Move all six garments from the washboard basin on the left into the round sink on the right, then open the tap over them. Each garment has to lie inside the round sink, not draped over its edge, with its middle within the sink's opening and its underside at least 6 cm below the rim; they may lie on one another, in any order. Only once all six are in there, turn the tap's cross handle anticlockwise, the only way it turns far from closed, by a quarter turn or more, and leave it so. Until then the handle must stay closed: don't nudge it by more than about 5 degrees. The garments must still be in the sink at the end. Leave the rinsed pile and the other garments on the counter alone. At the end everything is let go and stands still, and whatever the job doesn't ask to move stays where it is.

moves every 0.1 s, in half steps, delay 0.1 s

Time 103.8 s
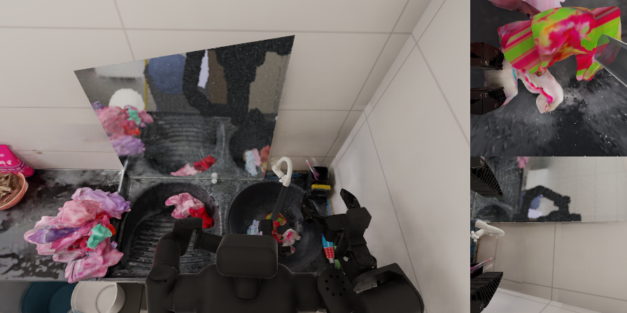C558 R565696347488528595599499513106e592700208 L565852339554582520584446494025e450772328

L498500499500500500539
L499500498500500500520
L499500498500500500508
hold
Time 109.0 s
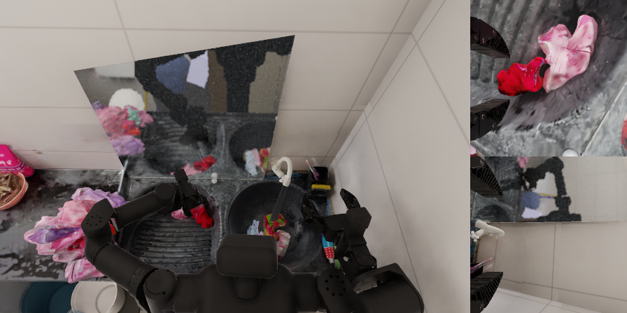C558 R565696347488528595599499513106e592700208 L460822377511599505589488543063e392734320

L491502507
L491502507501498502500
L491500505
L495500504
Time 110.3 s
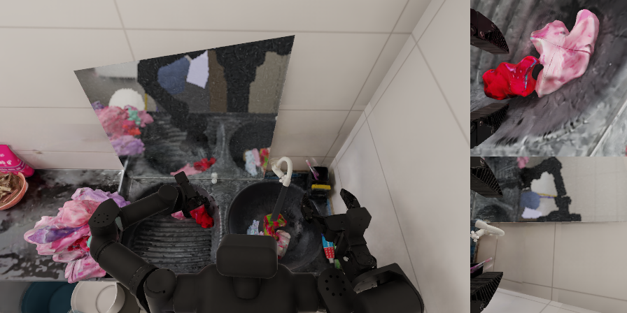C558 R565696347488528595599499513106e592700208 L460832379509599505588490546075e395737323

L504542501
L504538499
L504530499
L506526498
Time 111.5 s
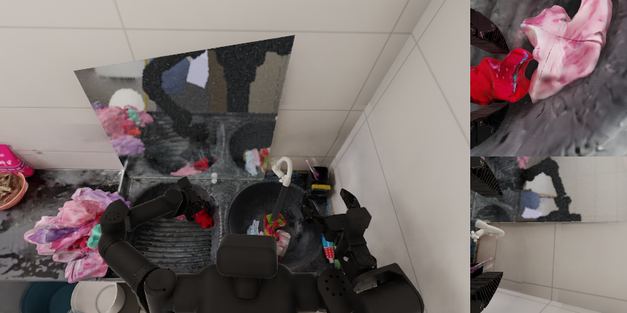C558 R565696347488528595599499513106e592700208 L461845380509599505588490547076e399743325

L501506496
L501504496
L501504496
L501504496
L501504496
L501502496
L499502498
hold
L499502498500500500460
L499500498500500500460
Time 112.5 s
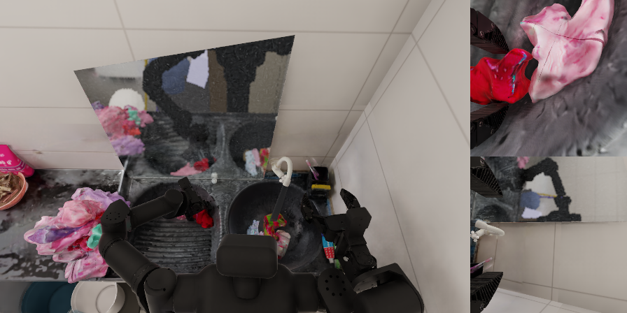C558 R565696347488528595599499513106e592700208 L461846380509599505588489547073e400743325

L497502497498500501460
L492508492498500501460
L489510491499500502460
L487512489497500503462
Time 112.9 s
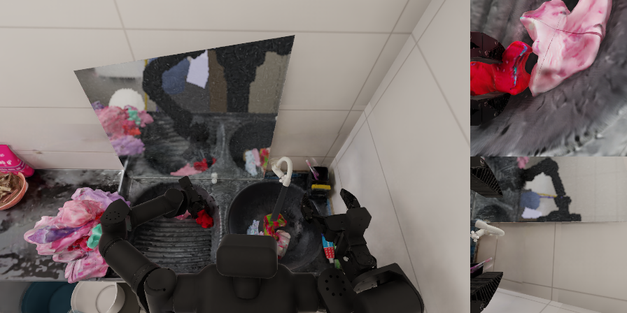C558 R565696347488528595599499513106e592700208 L463844381511599507588487546038e400743326

L487512489497498503463
L487512489497498503463
L487512489497498505463
L484484488
L482456486
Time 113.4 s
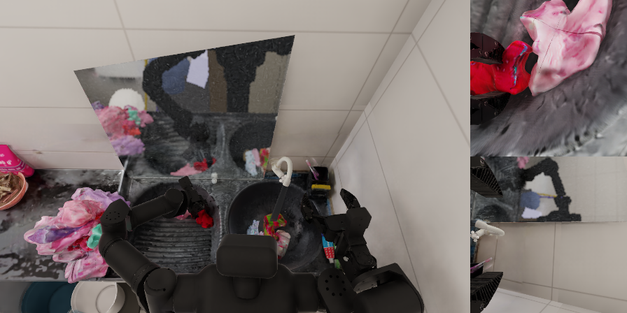C558 R565696347488528595599499513106e592700208 L463844381510599506588488547038e399742325

L488422487500508500490
L507396504507514496490
L517384508509516495490
L521384502509518495490
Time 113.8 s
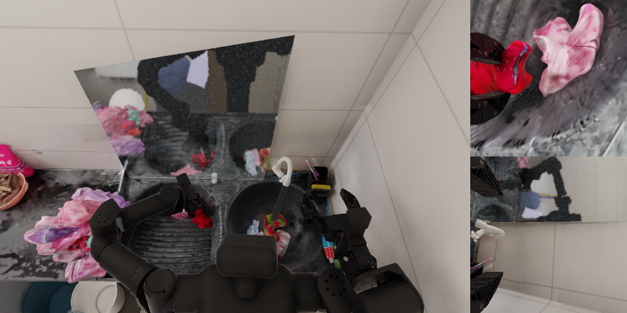C558 R565696347488528595599499513106e592700208 L461830377510599505591489541038e394737322

L535392490511522495490
L546400479514528492490
L562410462514532492490
L569416456515534494490
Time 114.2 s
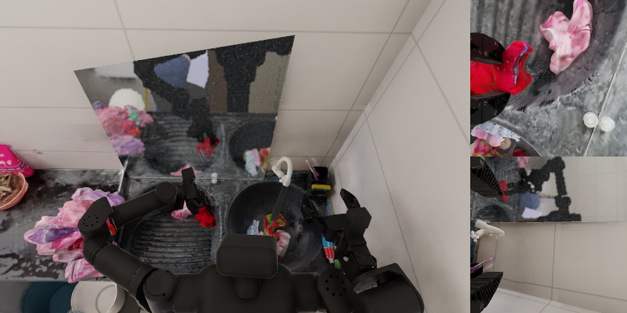C558 R565696347488528595599499513106e592700208 L469810372515598509596483523038e391730321

L577420447514536492490
L575424448514534492490
L546452471509520495490e505478511
L515478496506506498490e502482506
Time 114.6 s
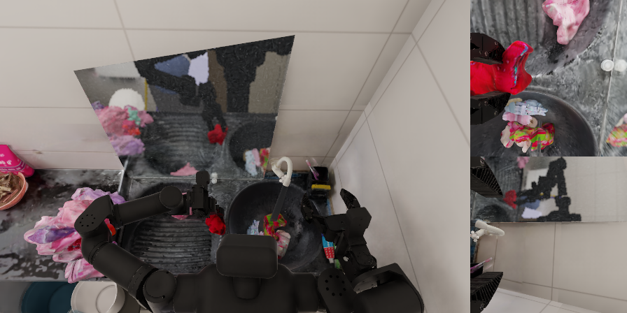C558 R565696347488528595599499513106e592700208 L483797361522597512598478500038e391727321

L500492508
L502494506
L502494506
L502492506
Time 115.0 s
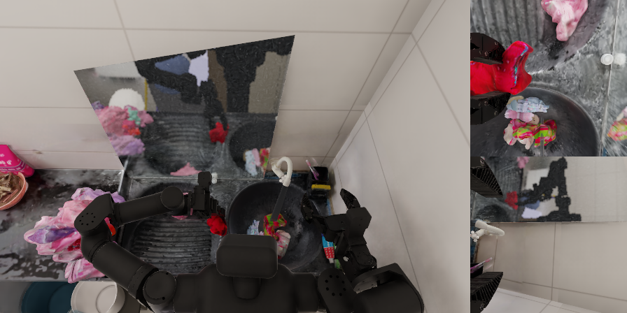C558 R565696347488528595599499513106e592700208 L483796361522597513598478498038e391725322

L501494504
L501496504
hold
hold
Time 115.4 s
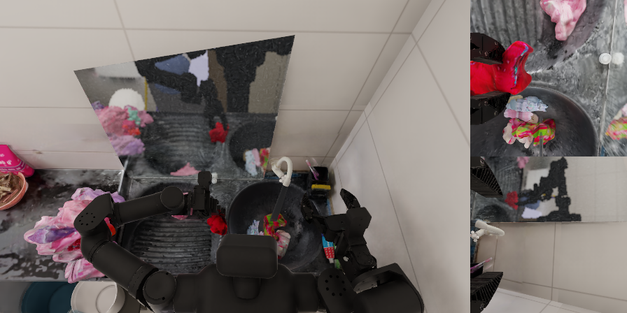C558 R565696347488528595599499513106e592700208 L484795361522596514597478498038e393726324

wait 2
L527504509
L557508517502500499490
L567512516
L564516515502500499490
L565516517
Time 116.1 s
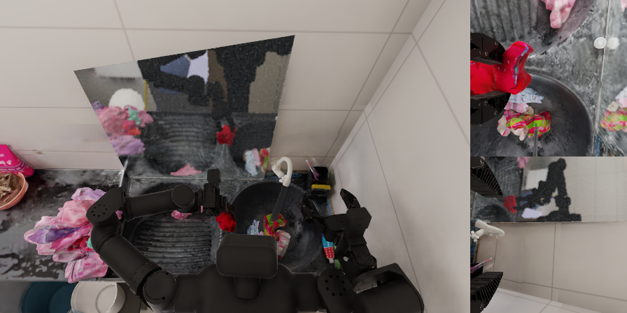C558 R565696347488528595599499513106e592700208 L494796365523596516597477498038e399727330

L562516514502502499490e552500544
L559524517e553500539
L558532521502500499490
L555534520502500499490
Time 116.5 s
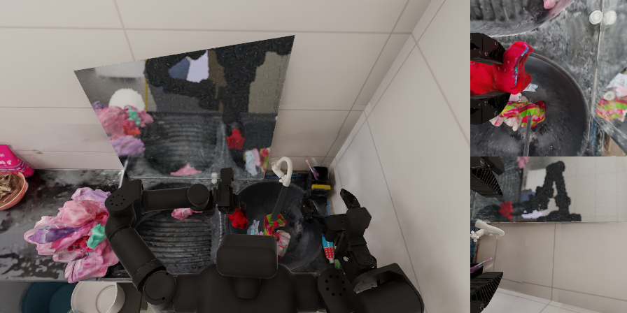C558 R565696347488528595599499513106e592700208 L507800369524595518597476497038e409729338

L547546514
L544556515500500500490
L539558512
L532562512499500498490
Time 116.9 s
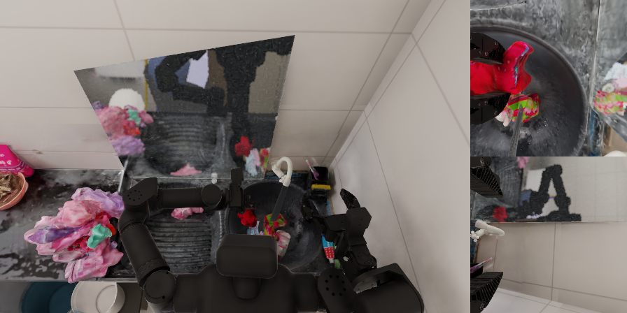C558 R565696347488528595599499513106e592700208 L519810374525595519597475497038e420734343

L526568511
L519570509
L521570509500500500490
L519572509
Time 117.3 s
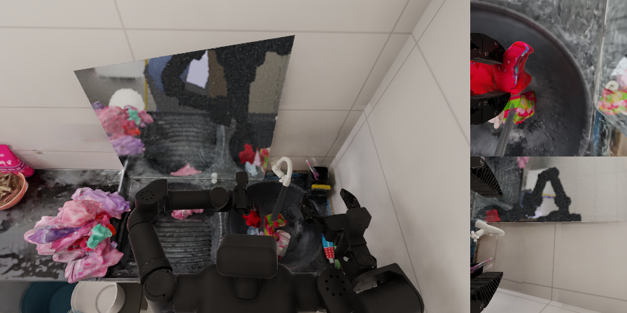C558 R565696347488528595599499513106e592700208 L523821377527594520596474497038e426739344

L516572506
L517570508500500500490
L517570508
L514568504
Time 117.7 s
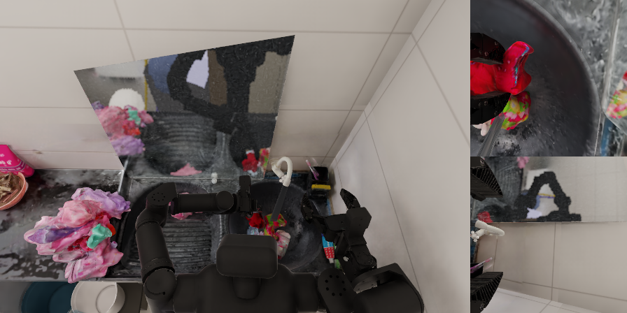C558 R565696347488528595599499513106e592700208 L528836381527594521596473497038e433745344

L508544500
L504536499
L504536499
L503538497
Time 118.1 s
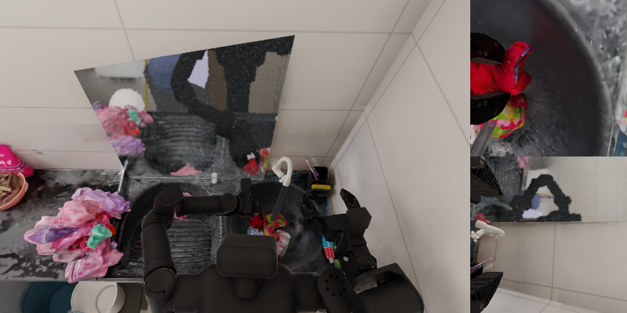C558 R565696347488528595599499513106e592700208 L529844382527594521596473497038e438748344

L503532497
L503524497
L501520496
L501516496
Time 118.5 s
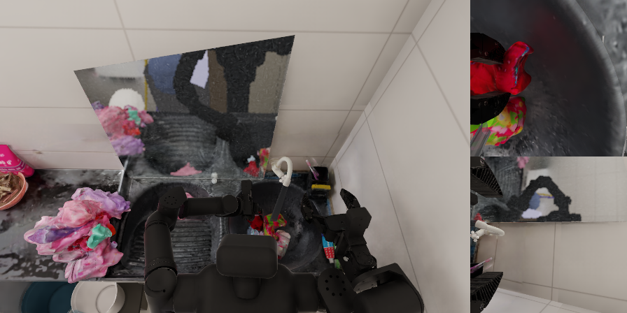C558 R565696347488528595599499513106e592700208 L530848382527594521596473497038e441750343

L501516496
L503514495
L502514493
L503516495
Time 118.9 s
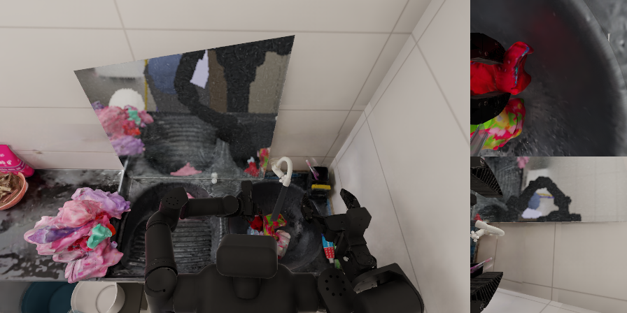C558 R565696347488528595599499513106e592700208 L530850382527594521596473497038e441751343

L502514493e500516492
L500510494e498514492
L498508494
L496506495
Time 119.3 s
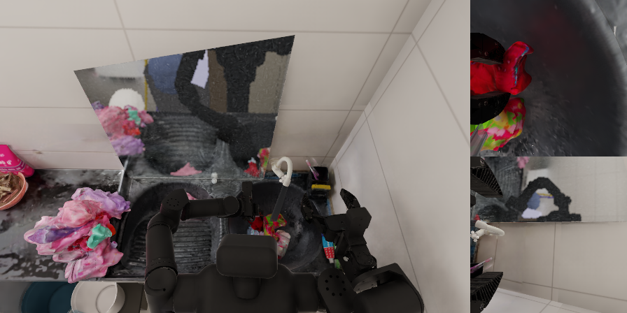C558 R565696347488528595599499513106e592700208 L531851382527594521596473497038e442753342

L496506495
L496506495
L496506495
L497504497
L497504497
L498502499
L498502499
hold
L498502499499500498528
L498502499499500498528
L500500500500500500525
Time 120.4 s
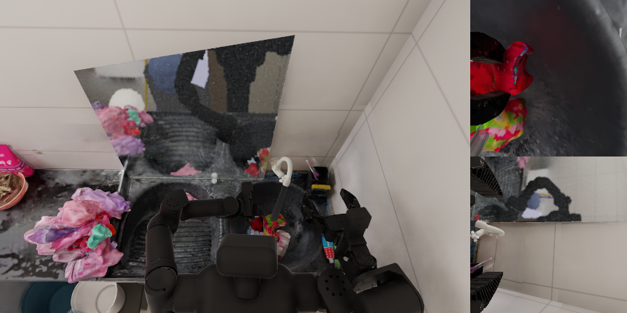C558 R565696347488528595599499513106e592700208 L530852382528594520596473497047e442753342

L505496503502500499511
L507494504
L507494502
L504496501
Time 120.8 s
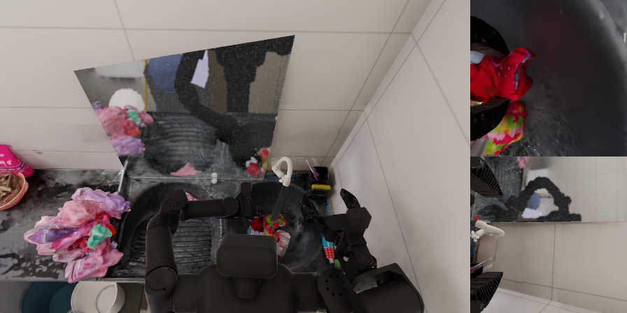C558 R565696347488528595599499513106e592700208 L530852382527594520596473497064e441753342

L504496501
L492464494
L481432485
L476414467499500502500
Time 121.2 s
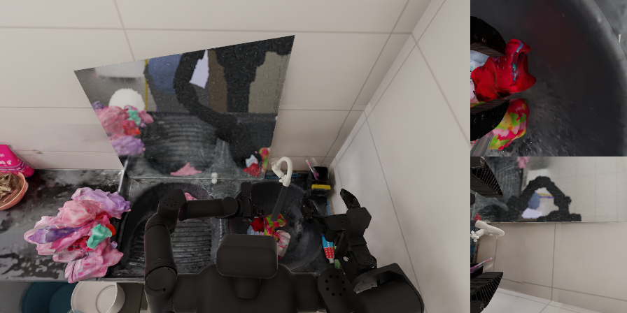C558 R565696347488528595599499513106e592700208 L529848380527594520596473497064e439752342

L478410450497502505500
L481406439497504505500
L476406436498502507500
L458412445497502511500
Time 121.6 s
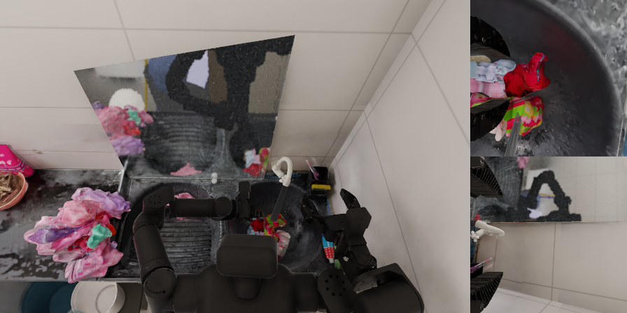C558 R565696347488528595599499513106e592700208 L524830370523596518597477497064e428745343

L441418459496504514500
L432442488496504516500
L433464506497504518500
L430474516495502518500e479444506
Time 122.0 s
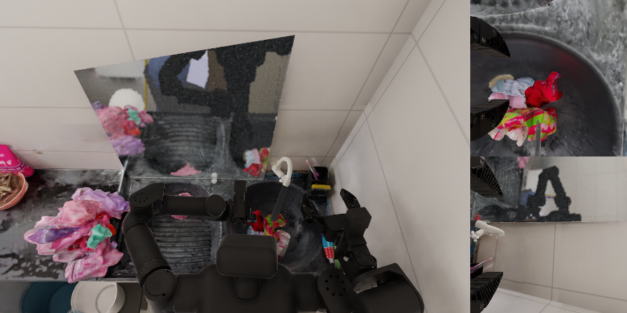C558 R565696347488528595599499513106e592700208 L510815363511598514599490494064e420737342

L454482513497502511500e488448508
L450492520499502513500
L435500518496502516500
L424500525497500518500
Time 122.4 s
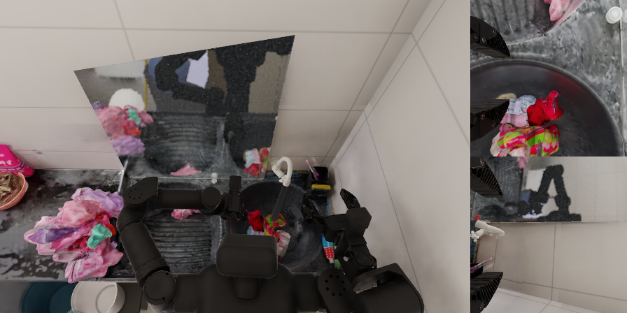C558 R565696347488528595599499513106e592700208 L501813365504599511600497492064e418729343

L449498518497500511500e492462500
L451506518496500509500e492462500
L436510524497502511500
L426514525497502511500
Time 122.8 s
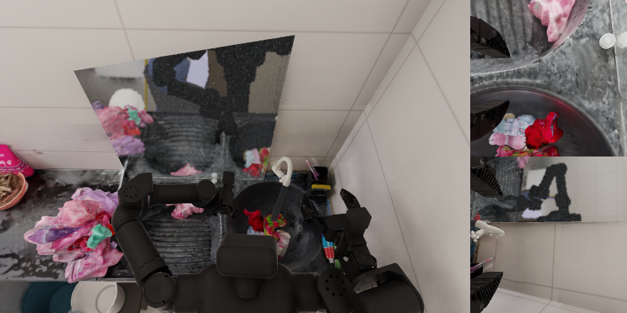C558 R565696347488528595599499513106e592700208 L490813369495600508599505491064e415724343

L451510518498500509500
L451514518498500509500
L439518521496502509500e496480499
L428522526497500511500e496478499
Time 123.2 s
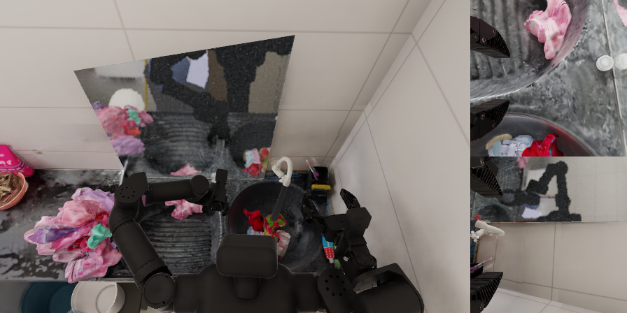C558 R565696347488528595599499513106e592700208 L479816373490599507599511489064e413722342

L450514520498498509500
L453516517498500509500
L439520521496502509500
L432522523497500511500
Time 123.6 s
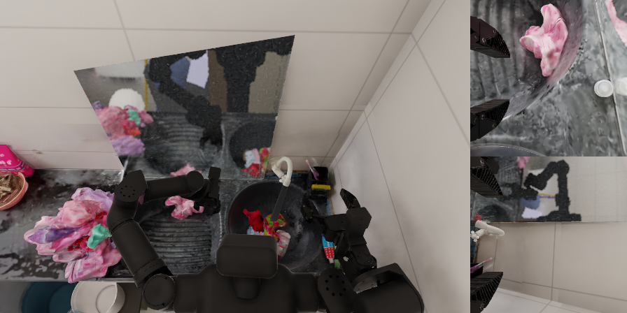C558 R565696347488528595599499513106e592700208 L468820377483598505598517487064e412720341

L451514518498498509500
L462512513498500507500
L462512513498500507500
L464512512
